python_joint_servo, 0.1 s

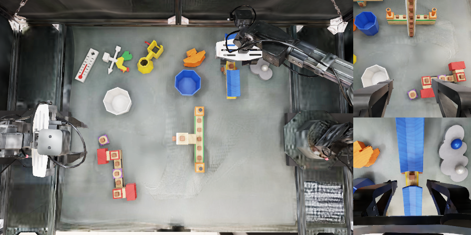R joints -42 10 15 -1 63 49, 252 -184 92, 1 -1 -100, 0 -100 1, 55. L joints -5 -48 39 4 63 -6, -6 236 270, 0 -58 -81, -100 0 0, 55. Camera -8 10 864, 10 -1 -100, 1 -100 1
right.servo_j([-0.733, 0.174, 0.269, -0.012, 1.094, 0.849])
right.gripper.move(0.055)
left.servo_j([-0.087, -0.840, 0.680, 0.071, 1.105, -0.112])
left.gripper.move(0.055)

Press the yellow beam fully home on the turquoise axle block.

right.servo_j([-0.744, 0.170, 0.251, 0.002, 1.114, 0.839])
